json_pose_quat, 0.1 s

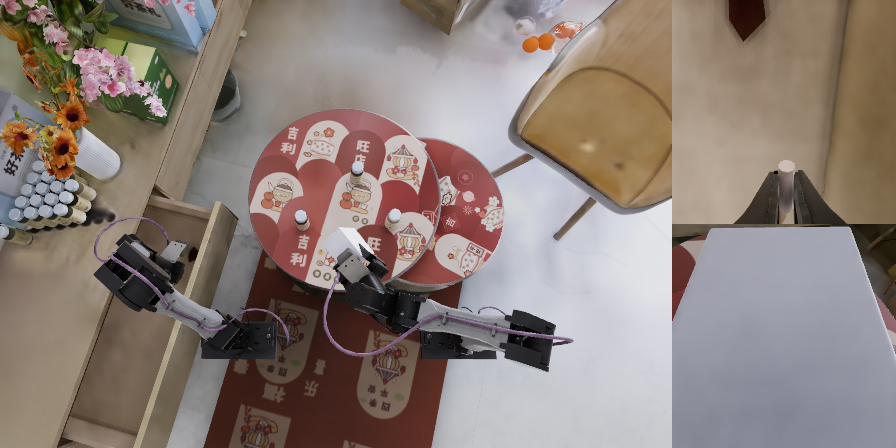R 201 -8 181, 78 37 -50, 58 -72 38, 55. L 184 536 -81, -7 -10 -99, -26 -96 12, 7. Camera 6 31 1262, 25 0 -97, 0 -100 0
{"right": {"position": [0.201, -0.008, 0.181], "rotation": [0.004, 0.783, 0.372, 0.499], "gripper": 0.055}, "left": {"position": [0.184, 0.536, -0.081], "rotation": [0.054, 0.989, -0.134, -0.030], "gripper": 0.007}}

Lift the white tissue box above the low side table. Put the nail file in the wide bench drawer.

{"right": {"position": [0.201, -0.011, 0.181], "rotation": [0.006, 0.783, 0.370, 0.500], "gripper": 0.015}, "left": {"position": [0.198, 0.557, -0.110], "rotation": [0.007, 0.992, -0.130, -0.003], "gripper": 0.000}}
